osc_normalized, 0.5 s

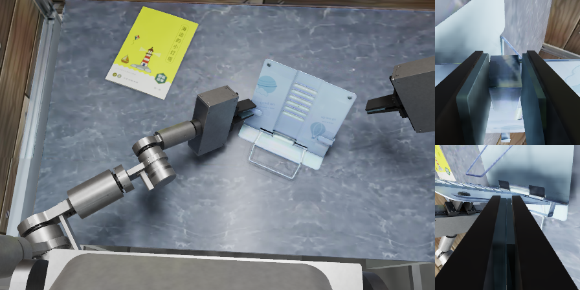R 440 -325 170, 9 73 -68, -43 -59 -68, 0. L 468 -62 66, 52 -75 -40, 44 -17 88, 16. Camera 62 -11 957, 33 2 -94, 5 -100 0

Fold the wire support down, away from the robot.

[0.000, 0.000, 0.000, 0.000, 0.000, 0.000, 1.00, -0.034, 0.013, 0.015, -0.062, -0.145, -0.001, 0.71]
